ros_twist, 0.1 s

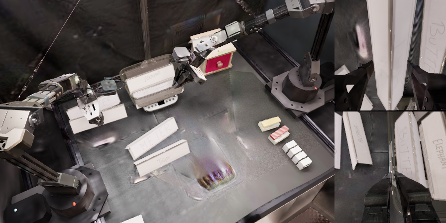R 198 -8 117, 3 71 -71, 100 -5 -1, 3. L 230 295 76, -3 -18 -98, 100 -9 -1, 55. Camera -388 331 928, 50 -26 -82, -46 -89 0

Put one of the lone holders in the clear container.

right_twist: {linear: {x: 0.000, y: 0.000, z: 0.000}, angular: {x: 0.00, y: 0.00, z: 0.00}}
right_gripper: {position: 0.000}
left_twist: {linear: {x: 0.000, y: 0.000, z: 0.000}, angular: {x: 0.00, y: 0.00, z: 0.00}}
left_gripper: {position: 0.014}
